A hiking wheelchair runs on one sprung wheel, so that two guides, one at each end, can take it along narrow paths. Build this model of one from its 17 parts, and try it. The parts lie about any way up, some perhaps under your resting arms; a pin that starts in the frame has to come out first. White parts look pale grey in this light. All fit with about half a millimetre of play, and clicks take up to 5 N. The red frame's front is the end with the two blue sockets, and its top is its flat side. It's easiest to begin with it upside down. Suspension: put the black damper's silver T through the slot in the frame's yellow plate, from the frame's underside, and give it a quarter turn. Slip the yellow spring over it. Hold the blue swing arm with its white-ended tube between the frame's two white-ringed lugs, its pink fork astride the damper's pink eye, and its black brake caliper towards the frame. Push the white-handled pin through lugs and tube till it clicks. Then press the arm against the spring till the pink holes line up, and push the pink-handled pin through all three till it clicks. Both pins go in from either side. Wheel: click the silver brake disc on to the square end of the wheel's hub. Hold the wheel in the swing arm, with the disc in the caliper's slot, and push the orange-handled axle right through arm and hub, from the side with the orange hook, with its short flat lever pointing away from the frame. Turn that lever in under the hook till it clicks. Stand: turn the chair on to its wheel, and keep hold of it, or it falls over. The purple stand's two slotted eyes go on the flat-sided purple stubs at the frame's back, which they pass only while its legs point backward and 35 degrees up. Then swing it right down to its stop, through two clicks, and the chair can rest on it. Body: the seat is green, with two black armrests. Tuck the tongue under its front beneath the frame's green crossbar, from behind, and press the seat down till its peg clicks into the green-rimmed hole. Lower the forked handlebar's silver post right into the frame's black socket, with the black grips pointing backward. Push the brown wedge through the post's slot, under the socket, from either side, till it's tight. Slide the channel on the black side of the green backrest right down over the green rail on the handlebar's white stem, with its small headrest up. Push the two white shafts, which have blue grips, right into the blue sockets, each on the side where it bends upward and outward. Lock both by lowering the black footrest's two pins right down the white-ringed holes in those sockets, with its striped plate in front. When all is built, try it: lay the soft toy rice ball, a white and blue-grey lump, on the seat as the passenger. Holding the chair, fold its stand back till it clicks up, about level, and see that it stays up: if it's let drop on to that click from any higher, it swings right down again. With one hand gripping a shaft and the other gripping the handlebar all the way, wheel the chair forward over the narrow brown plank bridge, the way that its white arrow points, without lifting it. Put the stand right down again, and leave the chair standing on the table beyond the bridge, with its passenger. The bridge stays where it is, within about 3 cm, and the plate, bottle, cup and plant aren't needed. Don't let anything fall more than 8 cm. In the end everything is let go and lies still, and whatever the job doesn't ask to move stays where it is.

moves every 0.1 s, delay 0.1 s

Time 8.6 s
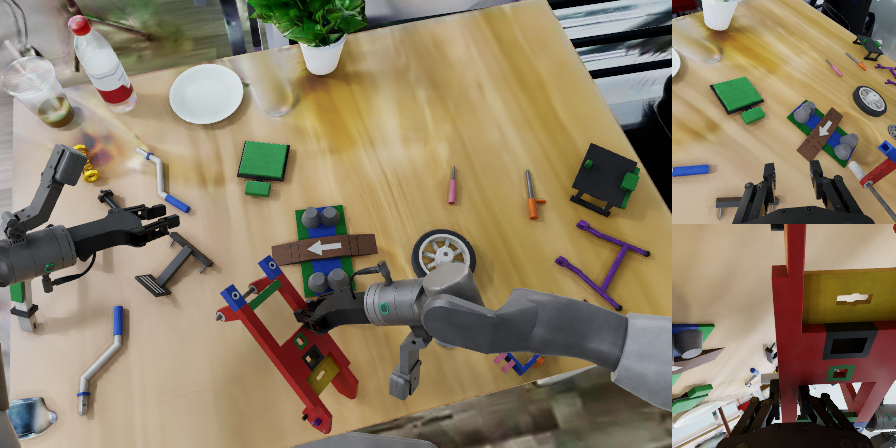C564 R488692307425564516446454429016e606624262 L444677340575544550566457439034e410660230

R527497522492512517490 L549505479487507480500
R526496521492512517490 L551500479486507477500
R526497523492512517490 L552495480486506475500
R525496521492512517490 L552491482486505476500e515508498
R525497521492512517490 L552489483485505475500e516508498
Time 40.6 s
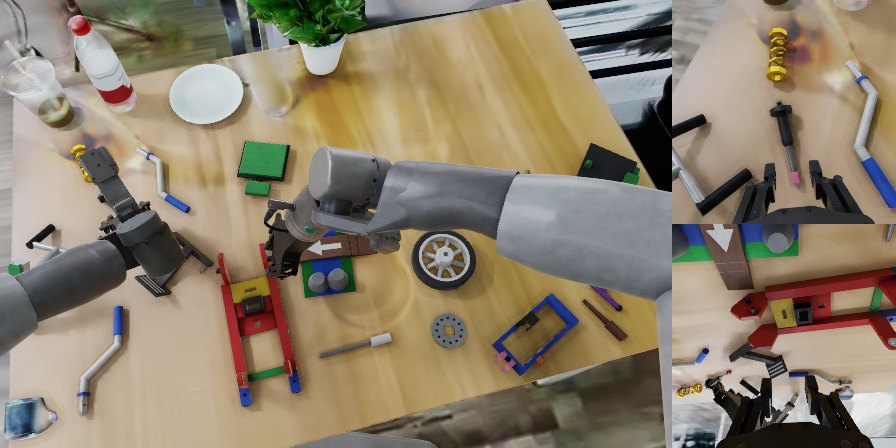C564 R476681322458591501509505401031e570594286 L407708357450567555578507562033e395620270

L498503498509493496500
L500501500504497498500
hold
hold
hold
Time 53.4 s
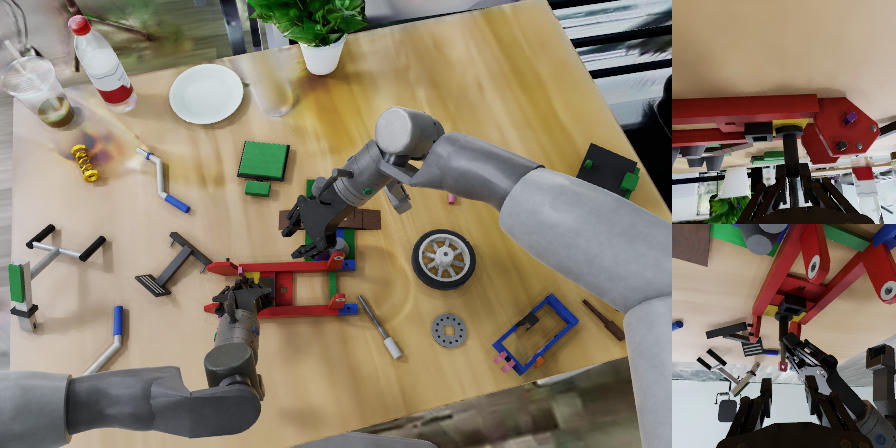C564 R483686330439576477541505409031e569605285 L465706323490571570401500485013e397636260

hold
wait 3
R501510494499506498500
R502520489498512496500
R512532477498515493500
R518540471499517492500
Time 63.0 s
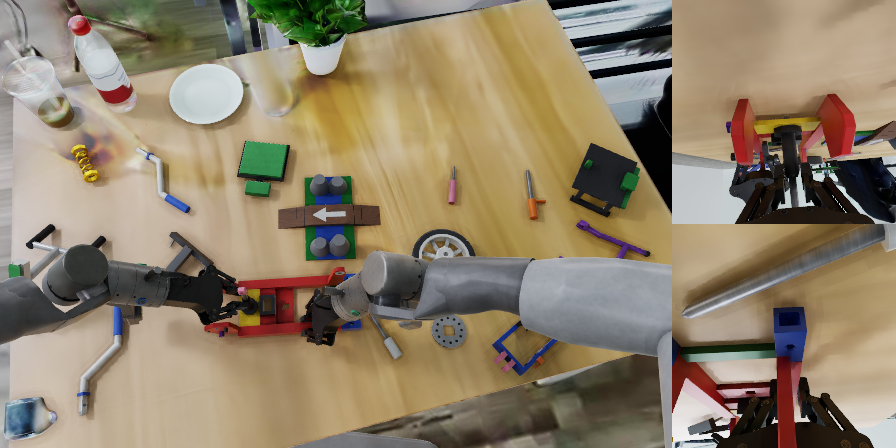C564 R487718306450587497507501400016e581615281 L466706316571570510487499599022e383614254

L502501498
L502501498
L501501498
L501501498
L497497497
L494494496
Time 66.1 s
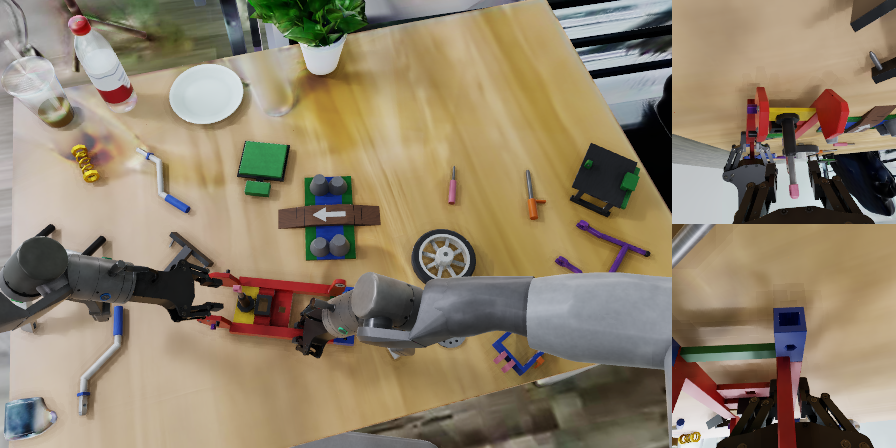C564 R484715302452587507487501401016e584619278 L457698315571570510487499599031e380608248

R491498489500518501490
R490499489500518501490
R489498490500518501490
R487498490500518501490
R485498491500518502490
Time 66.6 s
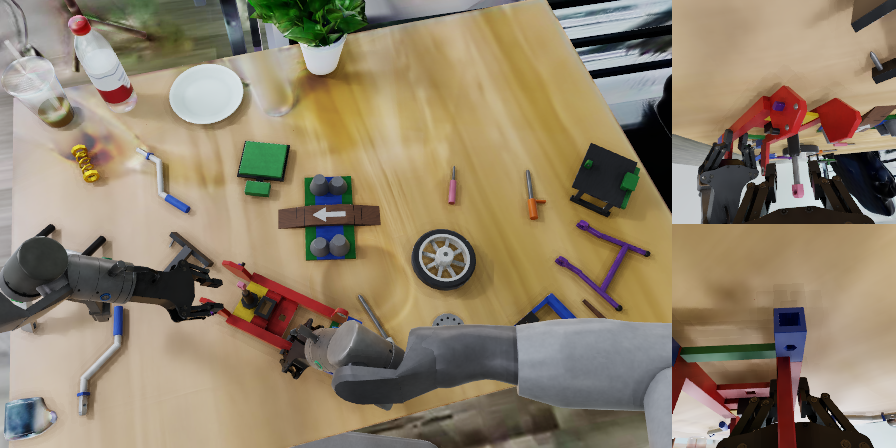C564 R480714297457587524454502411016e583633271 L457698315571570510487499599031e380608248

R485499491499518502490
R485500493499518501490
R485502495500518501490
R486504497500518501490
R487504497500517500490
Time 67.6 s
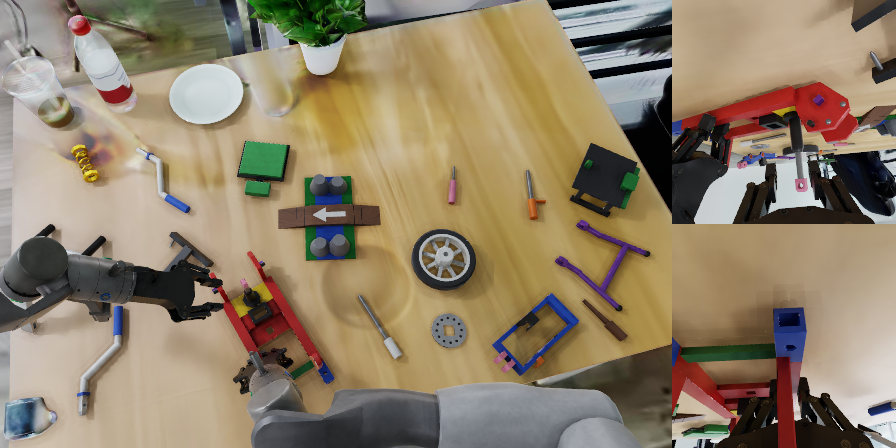C564 R469716293473587542416500446016e565652260 L457698315571570510487499599031e380608248

R498501503500505500490
R497501504501507499490
R497503502501504499490
R499504502
R502504503
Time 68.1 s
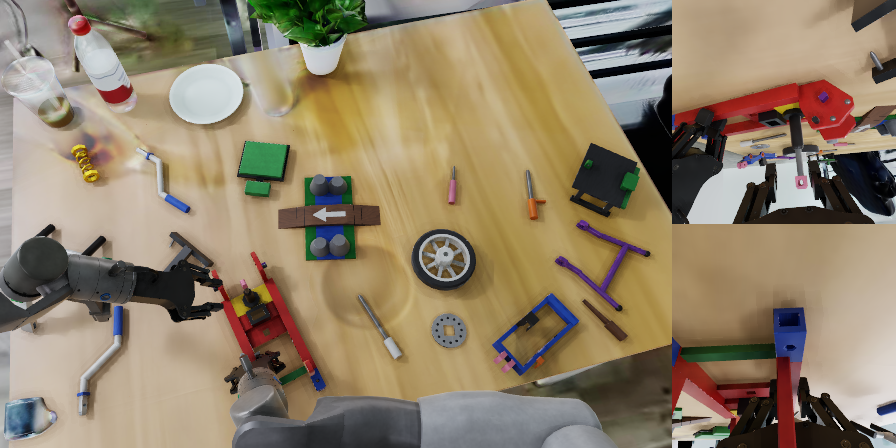C564 R467717293477587544412501453016e560654258 L457698315571570510487499599031e380608248

R502502502
R501500502
R501500502
R501500502
R501500502
R501500502
R501500502
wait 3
R501500501500500500518
R501500500500500500518
R501501500500500500515
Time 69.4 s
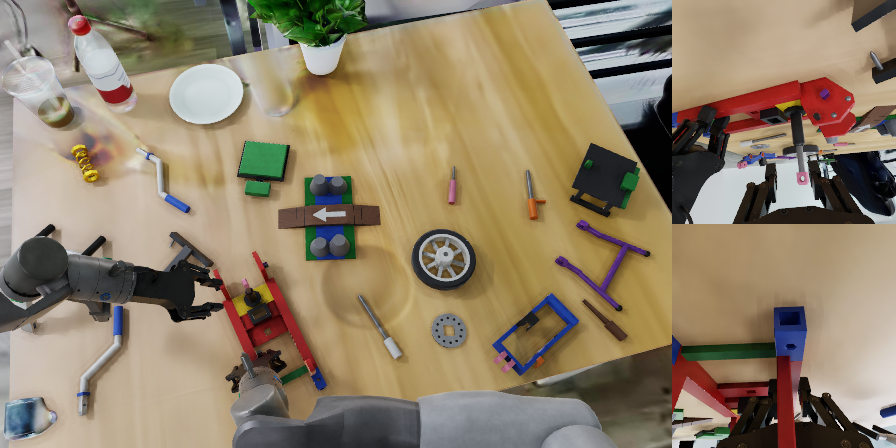C564 R467718293478586545411501454024e560654258 L457698315571570510487499599031e380608248

hold
hold
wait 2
R501496498
R501491498
R501481498
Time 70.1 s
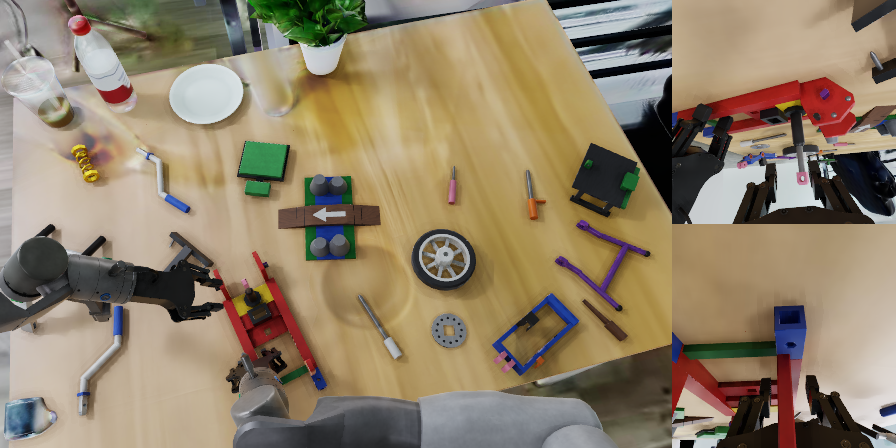C564 R467717293478586545411501454033e560654258 L457698315571570510487499599031e380608248

R502475498
R501474498
R501477499
R501487500
R500495501
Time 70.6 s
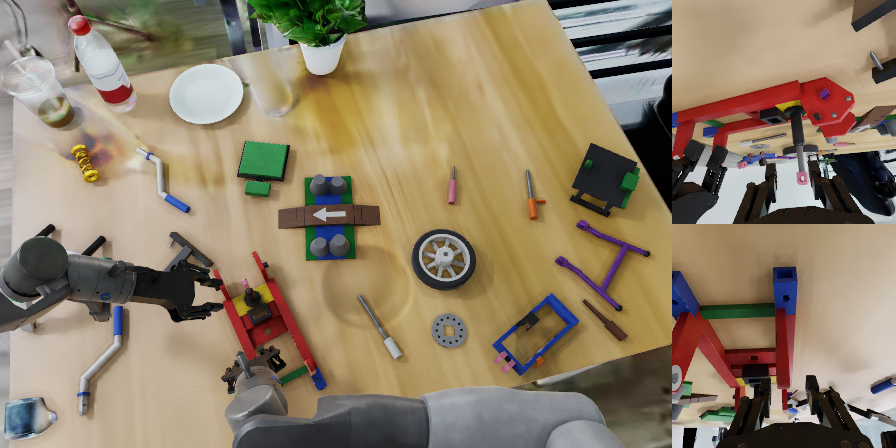C564 R468706291478587545411501454033e561653259 L457698315571570510487499599031e380608248

hold
hold
hold
hold
L497495512500499500521
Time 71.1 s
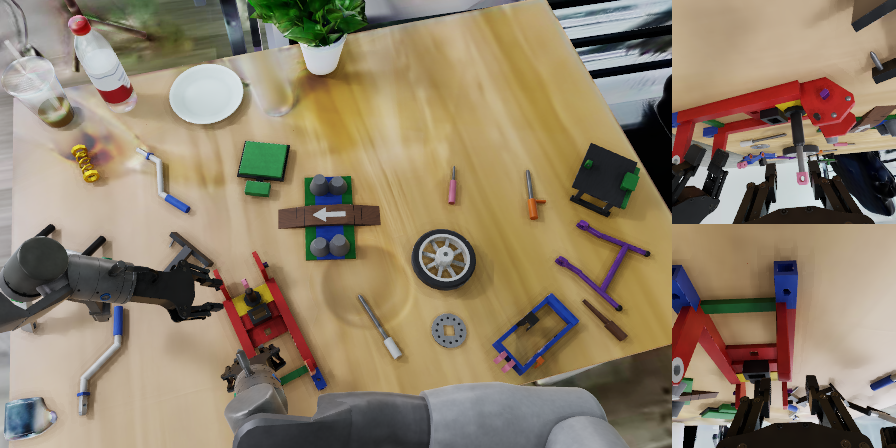C564 R468705292478586545411501454033e561652260 L457698315571570510487499599031e380608248

L494491523499498501521
L496494544499497502513
L501500557499497502500
L513503560498498504500
L521504558497499505500
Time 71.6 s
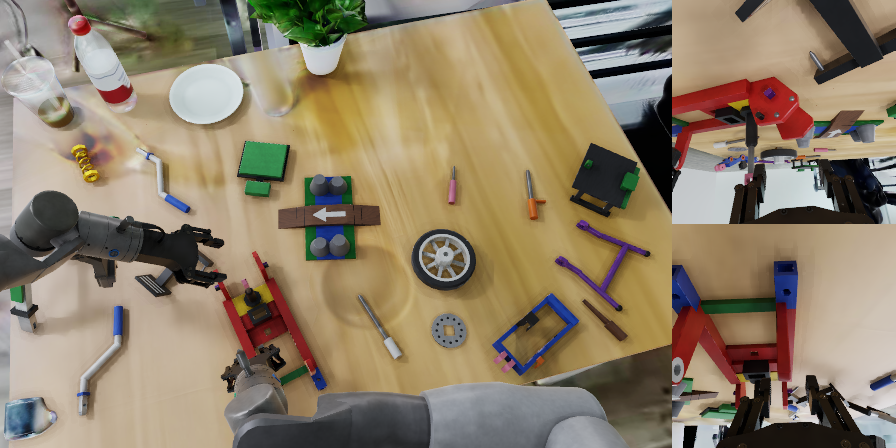C564 R468705292478586545411501454033e561652260 L458698332568573509484503599052e386613259

L533504552497501507500
L537506547497502510500
L546506537498505512500e551494552
L549507532499506514500e558488549
L545507524501508516500
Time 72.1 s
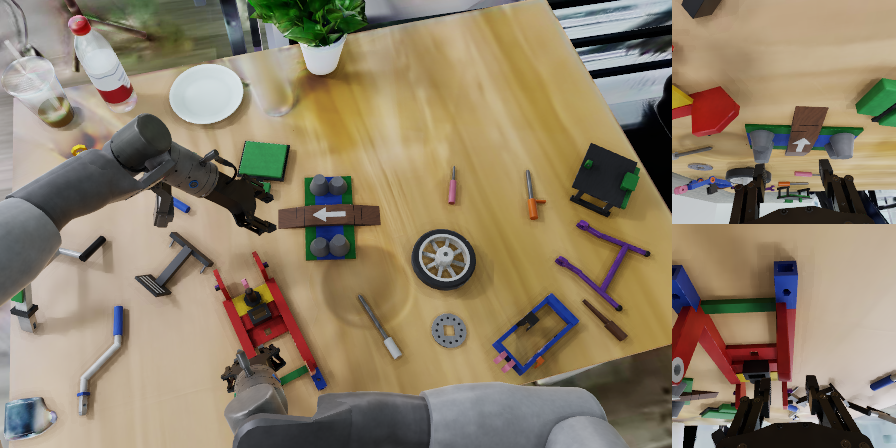C564 R468705292478586545411501454033e561652260 L478702353555584502487507599052e409617284

L541506517503508516500
L531505511503506513500
L522504508503504510500e534487514
L508502505502501505500e518488508
L499499503501501503500
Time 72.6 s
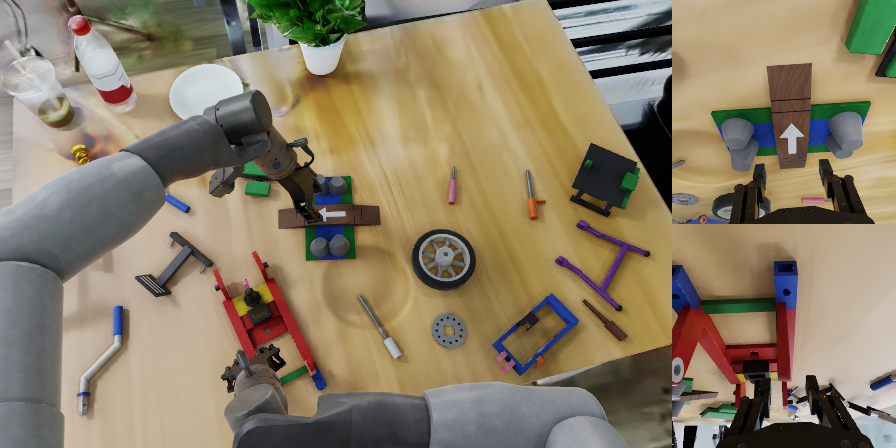C564 R468705292478586545411501454033e561652260 L495706359536593500496501600052e431613295

L497499502
L499499502
L499499502
L499499502
hold
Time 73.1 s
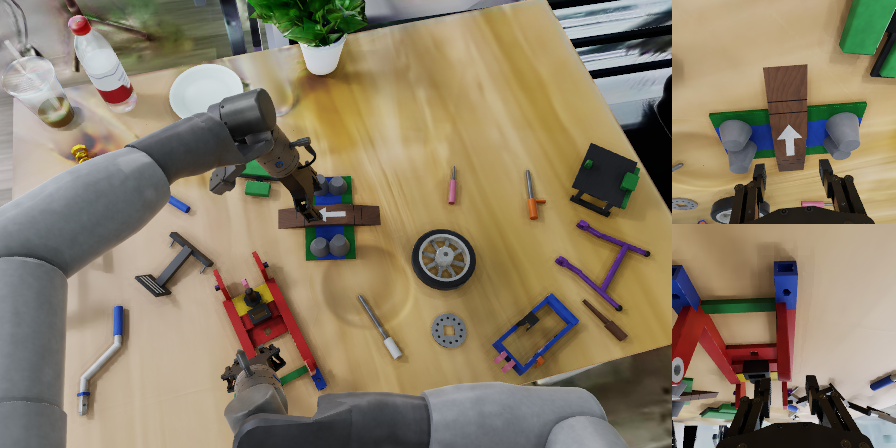C564 R468705292478586545411501454033e561652260 L495706359534594501496501600052e433611296

hold
L503508501
L506516501
L506518499
L503514500e512500502
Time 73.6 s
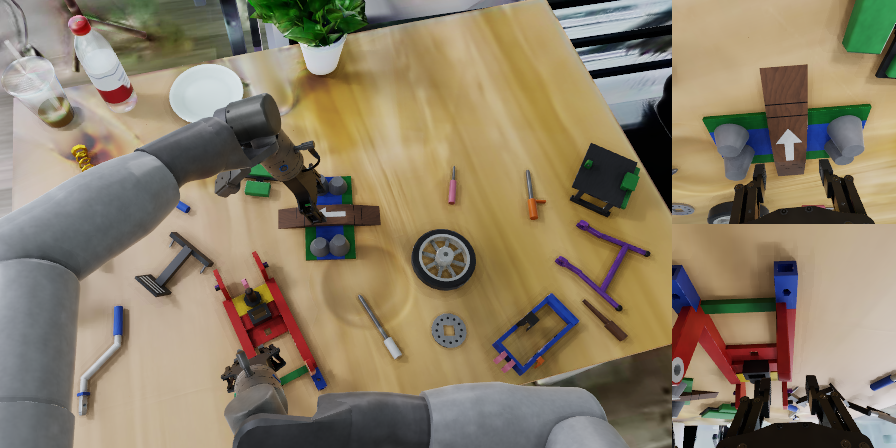C564 R468705292478586545411501454033e561652260 L496709359534594501497501600052e435613296

L502512501e512498503
L499509503
L501507502
L502507501
L502507500
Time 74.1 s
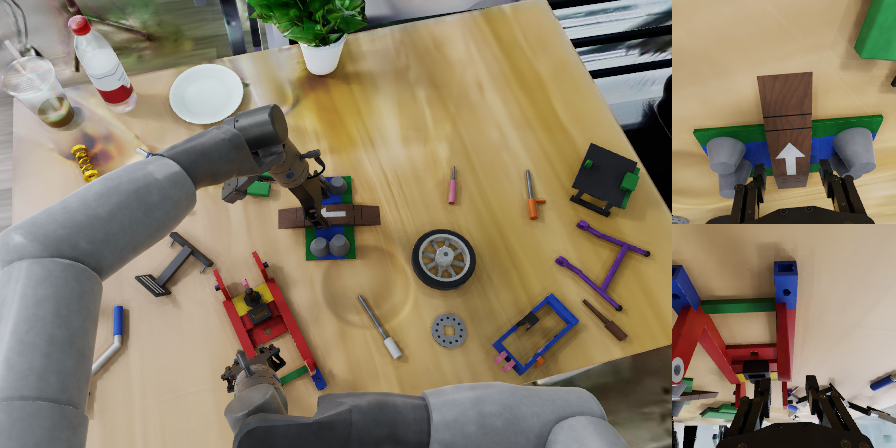C564 R468705292478586545411501454033e561652260 L498714360534594501497500600052e440615297

L502506500
L501505500
L501505501
L501503500500499500460e504497501
L500501499500500500460e502496501
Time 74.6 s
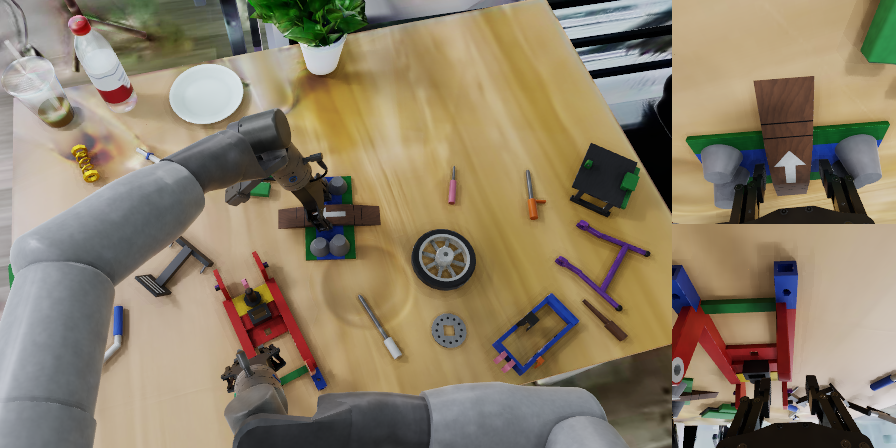C564 R468705292478586545411501454033e561652260 L499717360534594501496501600046e442617296

L497499501501501501460
L499499502501500500460
L499499502500500500460
L498500502
L499499502
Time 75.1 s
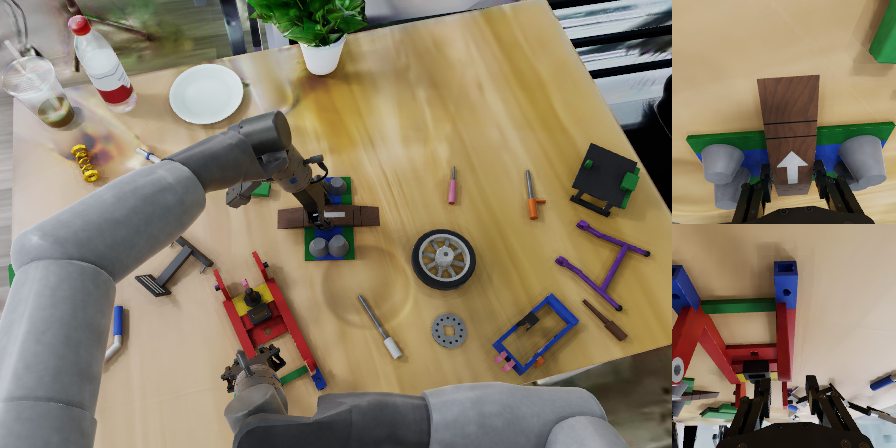C564 R468705292478586545411501454033e561652260 L499717359534594500496501600040e443616297

hold
hold
L499499499
L499498496501499500490
L498498490500498500490
L499499484500497500490
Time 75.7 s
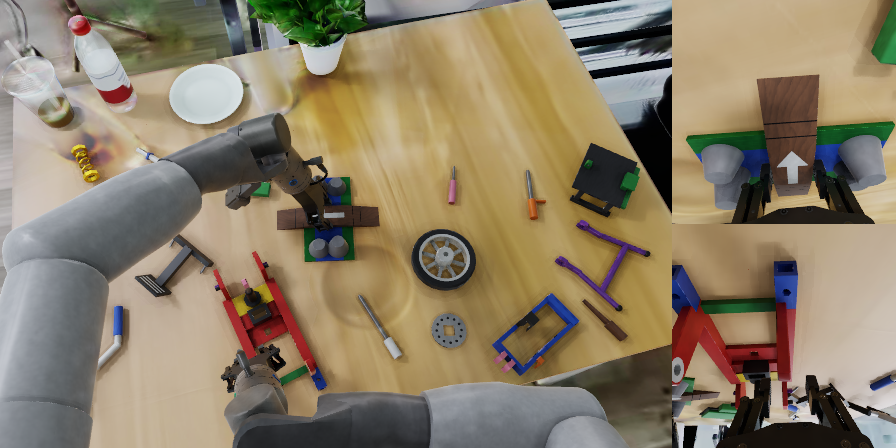C564 R468705292478586545411501454033e561652260 L499717358534594501495500600040e440615297

L500498482500497499490
L500498480499497499490
L500498488
L501498489
L500498489500498499490
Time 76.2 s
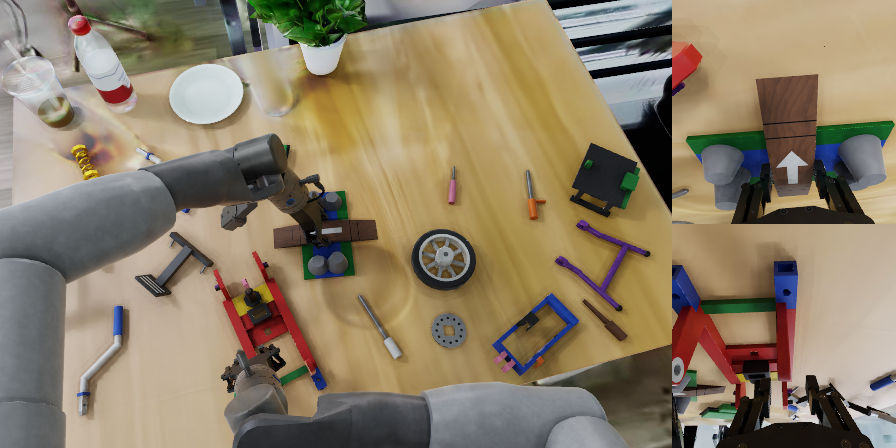C564 R468705292478586545411501454033e561652260 L498717350534594503491500600040e431612296

L500498489
L500498493
L501498495500499500490
L501498495500498500490
L501498494
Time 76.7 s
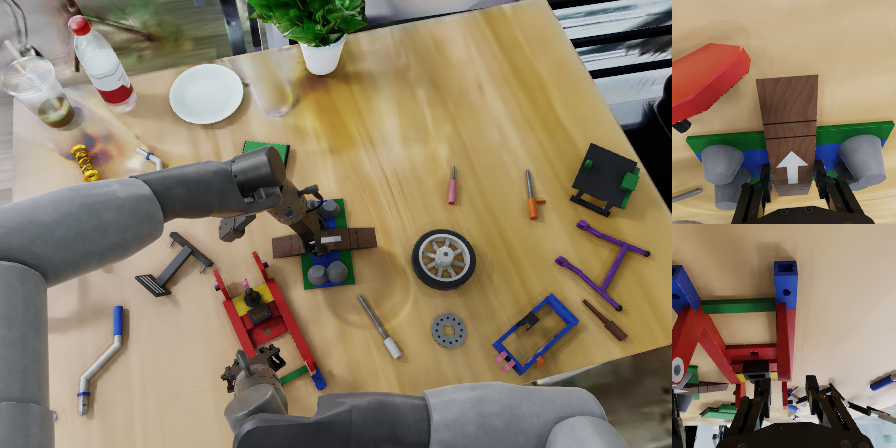C564 R468705292478586545411501454033e561652260 L497717347534594504489500599040e428611295

L500498494500499499490
L500499495
L500499496500498499490
L501499498
hold
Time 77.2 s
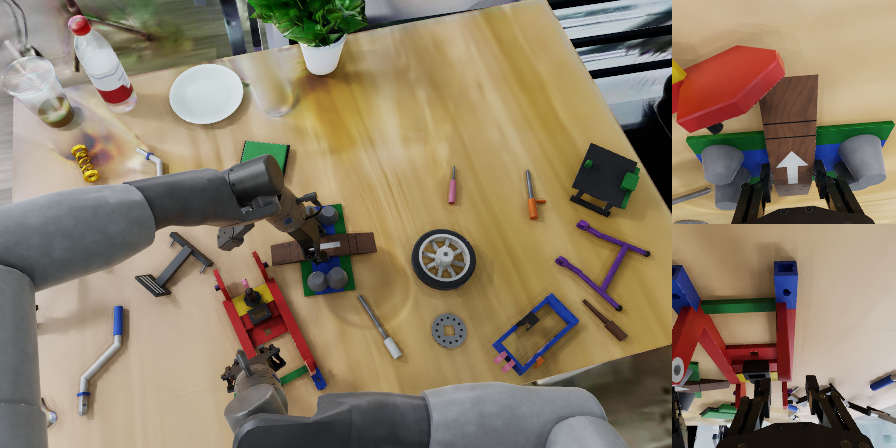C564 R468705292478586545411501454033e561652260 L497717344534594504486500599040e425611294

hold
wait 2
L501499500500500500514
L501499500500500500511
L500499500500500500509
hold
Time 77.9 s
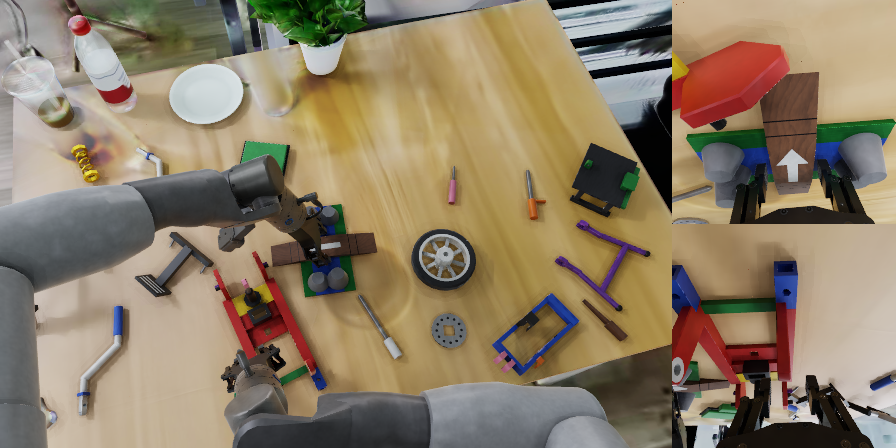C564 R468705292478586545411501454033e561652260 L497717343535594504486501599049e425611294

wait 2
L497496501
L495491500
L493483500
L491477499
L491476500
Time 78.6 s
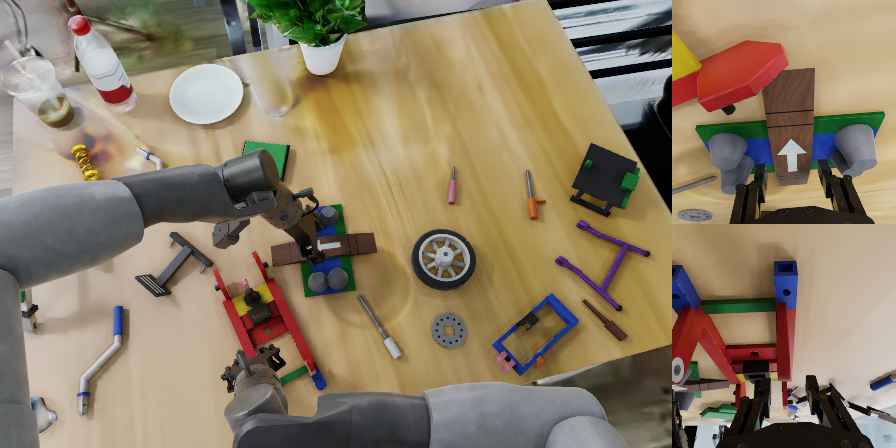C564 R468705292478586545411501454033e561652260 L495712343534594504486501599050e422608293

L492478500
L496488500
L499496500
hold
hold
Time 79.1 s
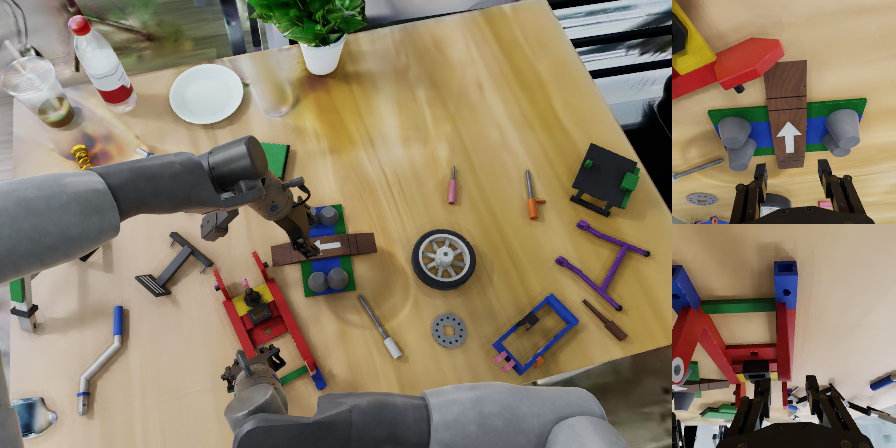C564 R468705292478586545411501454033e561652260 L493705343534594504486501599050e417604292

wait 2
L492497502501494500494
L486494503501488499494
L472492505502478499500
L462493507503471499500
L451494507502470498500
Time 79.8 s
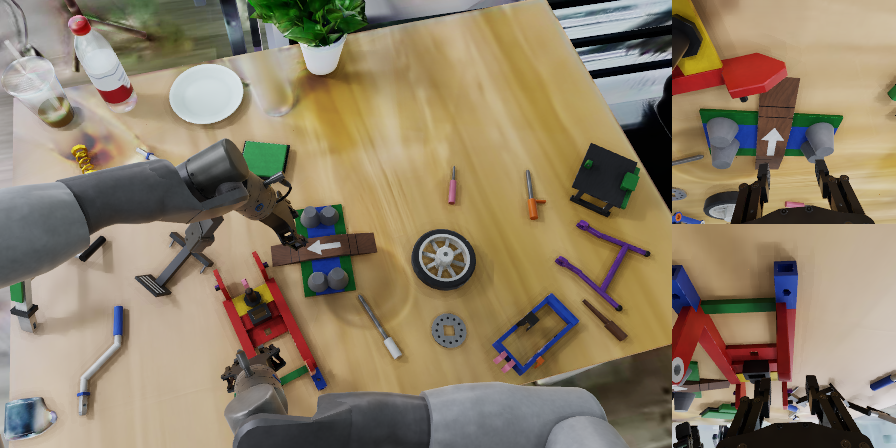C564 R468705292478586545411501454033e561652260 L484702346532593516461498592044e409604287

L446494509502471498500
L442496511502472499500
L443498511502474499500
L442499512502476499500
L442500514503477499500
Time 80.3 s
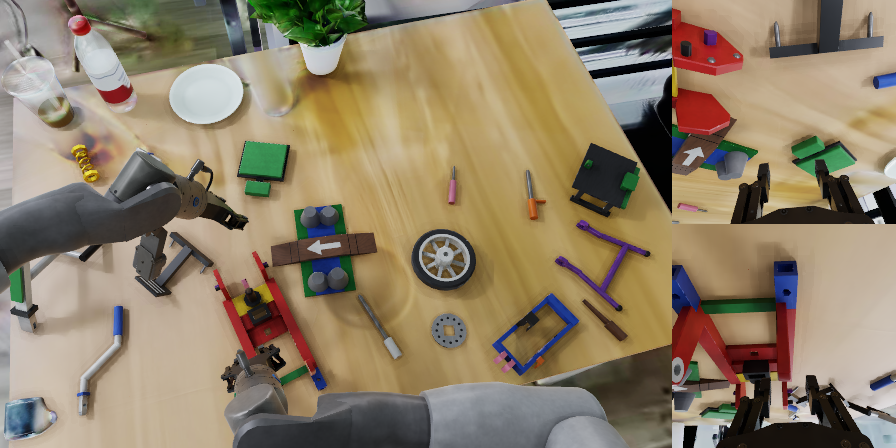C564 R468705292478586545411501454033e561652260 L456700353522591534420496560044e394607273

L441501515503476500500
L440502515502476500500
L441503516502477499500e494508488
L440504516502476499500e496510491
L441506515502474499500
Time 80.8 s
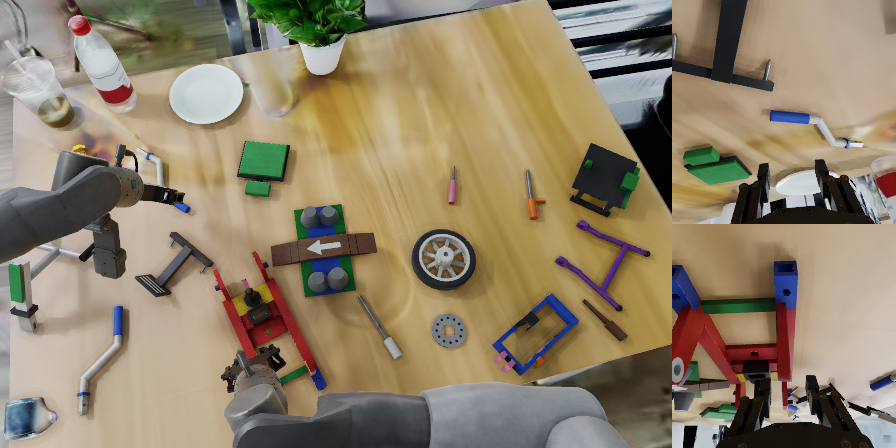C564 R468705292478586545411501454033e561652260 L425700362506589544402496521044e389609266

L441506516503474499500
L443508517503472499500
L445510517503469500500
L458509515503472500500
L469509511502475499500
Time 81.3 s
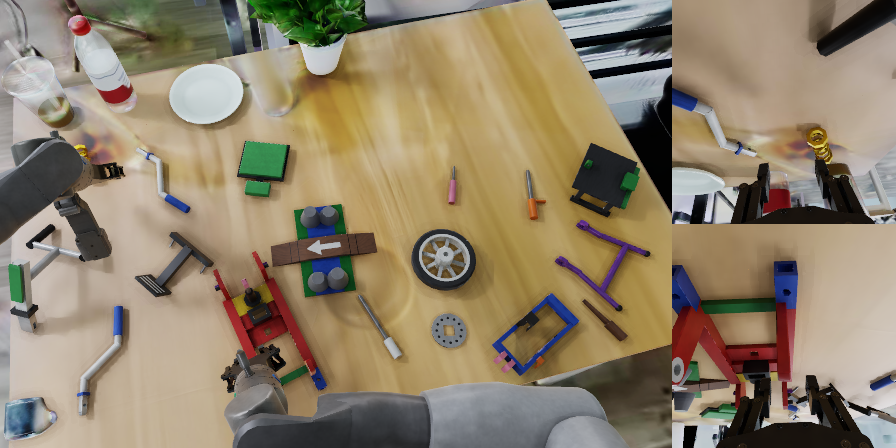C564 R468705292478586545411501454033e561652260 L396703372483587546405498468044e391613268

L480508508501484499500
L487508506501491500500
L493505503500496500500
L499503501
hold
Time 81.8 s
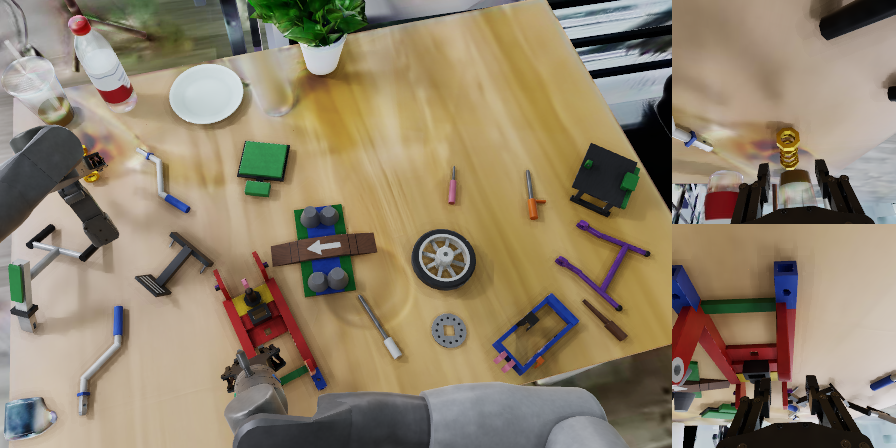C564 R468705292478586545411501454033e561652260 L388706375474587543414500449044e396616273

L502501501
hold
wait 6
L497510505
L493520509
L491526509
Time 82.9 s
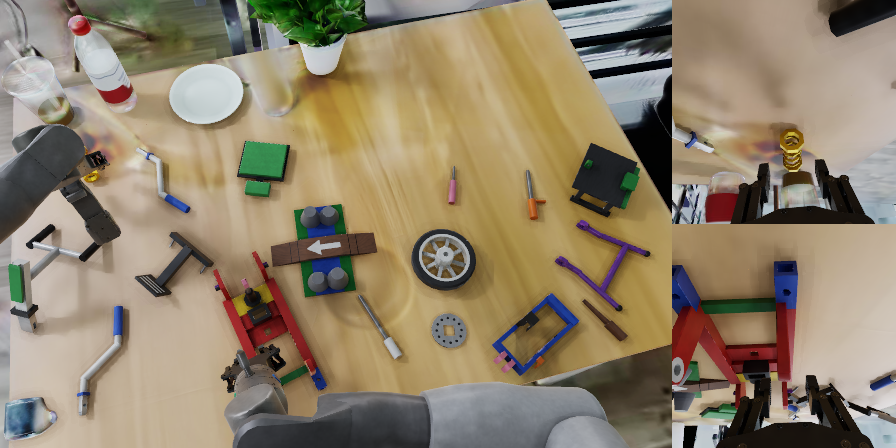C564 R468705292478586545411501454033e561652260 L388708377475586544414501449044e398618274

L490526509
L493517505
L496508501
L497503500500500501460
L499502499500500501460
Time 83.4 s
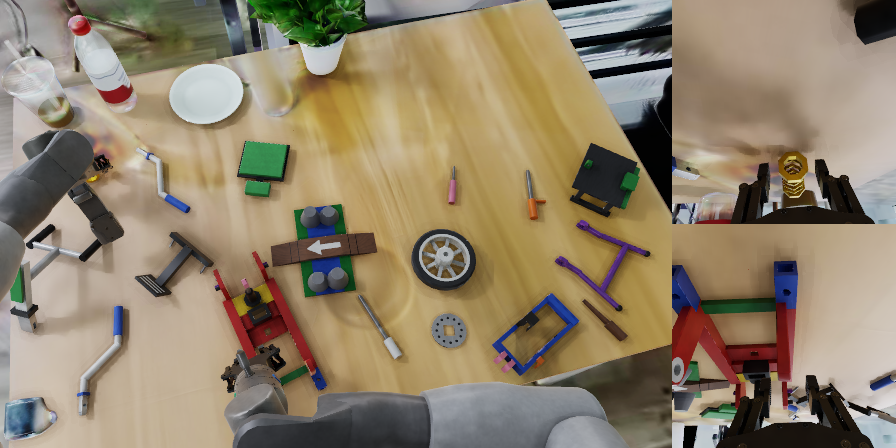C564 R468705292478586545411501454033e561652260 L385716381475587543414500449037e405622279

L499501499500500500469
L499501499500500500474
L499501499500500500474
L499501499500500500474
L499498499
L499495498
